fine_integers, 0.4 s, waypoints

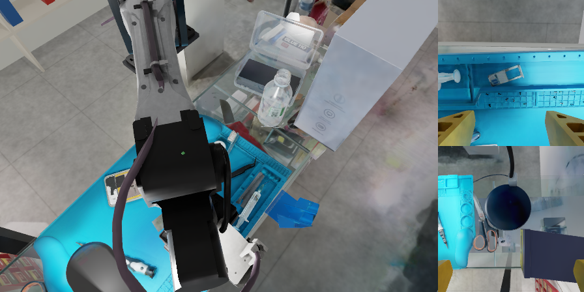R 276 -355 313, 50 0 -86, -1 -100 0, 94. L 434 12 65, 19 -1 -98, 2 -100 2, 55. Camera 493 -36 560, -29 35 -89, 76 65 1
27556,-35483,31342,30332,-140,8178,9396,43441,1192,6485,31144,354,2949,5547

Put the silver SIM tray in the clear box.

27571,-35478,31361,30331,-139,8193,9400,44915,2010,3823,31287,713,3083,5640
